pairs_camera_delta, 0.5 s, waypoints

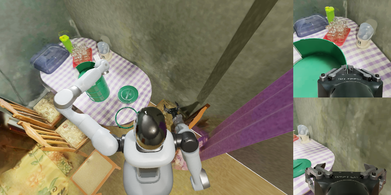R 204 44 1389, -21 -70 68, 98 -17 13, 102. L -418 -272 1352, -37 -19 91, 86 -45 25, 4. Camera 1470, 1 -47 -88

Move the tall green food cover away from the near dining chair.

L: position x=-24 y=-74 z=+50 rotation rx=+0.2 ry=-2.3 rz=-4.4 grip=-4
